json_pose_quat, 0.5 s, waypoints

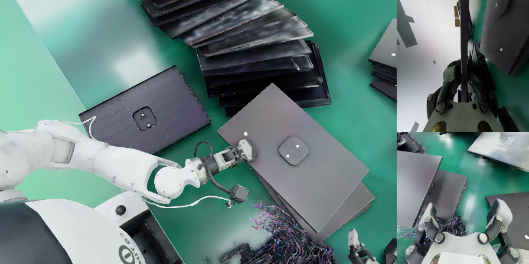R 564 -327 181, 79 24 -56, 30 -96 1, 120. L 474 44 158, 97 -22 -8, -9 -2 -100, 3. Camera 251 -13 908, 17 24 -96, 81 -58 0
{"right": {"position": [0.564, -0.327, 0.181], "rotation": [0.067, -0.873, -0.134, -0.465], "gripper": 0.120}, "left": {"position": [0.474, 0.044, 0.158], "rotation": [0.412, -0.470, 0.566, -0.537], "gripper": 0.003}}

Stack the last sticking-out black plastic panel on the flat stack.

{"left": {"position": [0.508, -0.019, 0.113], "rotation": [0.344, -0.453, 0.614, -0.547], "gripper": 0.000}}
